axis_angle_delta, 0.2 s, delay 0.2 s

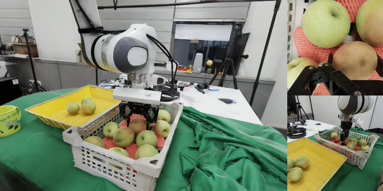R 502 -104 63, 0 0 -100, -25 97 0, 69. Camera 93 -297 357, 86 38 -34, 42 -91 5

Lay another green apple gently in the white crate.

position: -0.1 0.2 0.1; rotation: 0.14 -0.81 0.57 0.2; gripper: 3.5
